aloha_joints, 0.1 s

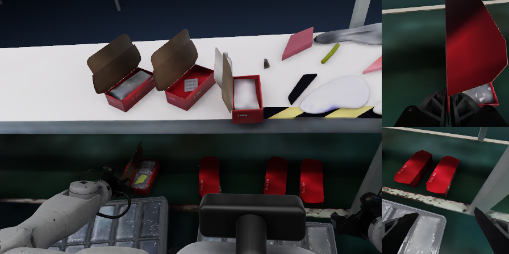R joints -144 -29 111 -136 64 33 -18, 349 -262 173, 68 18 -71, 25 -97 0, 82. L joints 62 -20 -26 -74 -75 6 -7, 498 436 64, 72 -13 -68, -18 -98 0, 2. Camera -128 -1 1006, 68 18 -71, 12 -98 -13
[1.075, -0.353, -0.457, -1.286, -1.309, 0.105, -0.115, 0.02, -2.507, -0.505, 1.943, -2.368, 1.109, 0.570, -0.314, 0.99]

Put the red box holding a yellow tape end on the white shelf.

[1.032, -0.447, -0.511, -1.186, -1.247, 0.167, -0.148, 0.00, -2.507, -0.505, 1.943, -2.368, 1.109, 0.570, -0.314, 1.00]
